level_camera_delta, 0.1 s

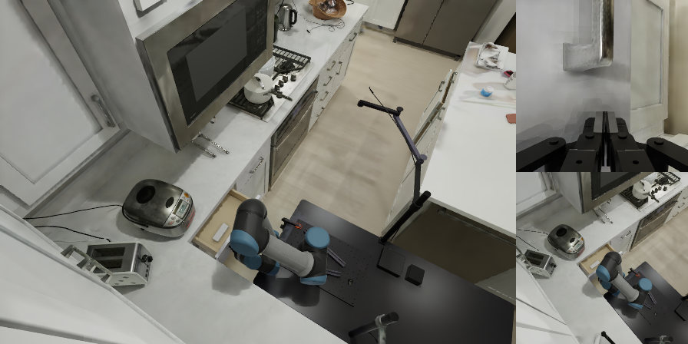R -138 1602 577, -41 77 49, 67 62 -40, 1. Camera 1434, 0 82 57, 100 0 0

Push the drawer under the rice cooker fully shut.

R440499536500500500499
